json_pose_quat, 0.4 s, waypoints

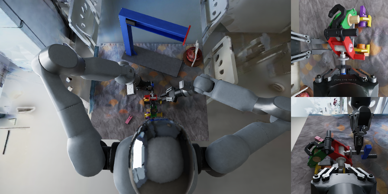R 346 -45 110, -2 69 -72, 100 2 -1, 17. L 396 3 110, 3 -50 -87, -5 86 -50, 13. Camera -8 28 1217, 31 1 -95, 2 -100 -1
{"right": {"position": [0.346, -0.045, 0.110], "rotation": [0.271, -0.651, -0.660, -0.257], "gripper": 0.017}, "left": {"position": [0.396, 0.003, 0.110], "rotation": [0.006, -0.026, 0.966, -0.259], "gripper": 0.013}}

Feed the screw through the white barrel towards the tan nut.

{"right": {"gripper": 0.000}, "left": {"position": [0.394, 0.003, 0.111], "rotation": [0.007, -0.026, 0.965, -0.259], "gripper": 0.030}}
